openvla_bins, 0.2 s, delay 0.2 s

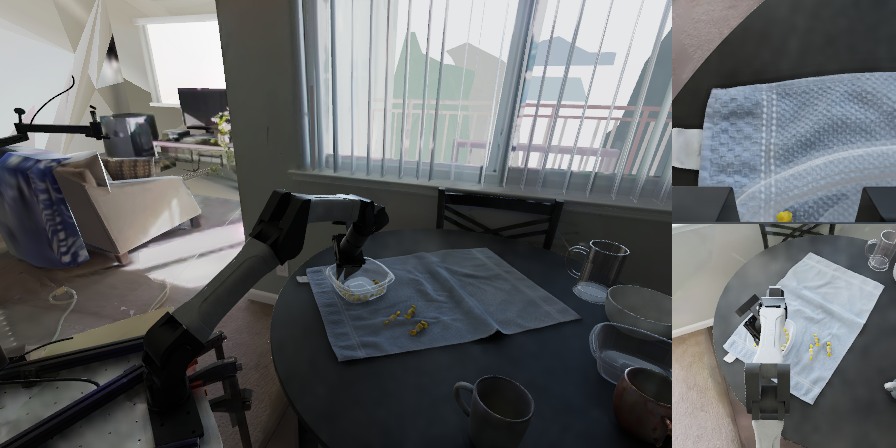R 17 154 1017, -30 56 77, 94 6 33, 21. Camera 587, 0 -92 -40

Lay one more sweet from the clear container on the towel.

127 133 129 127 127 130 71
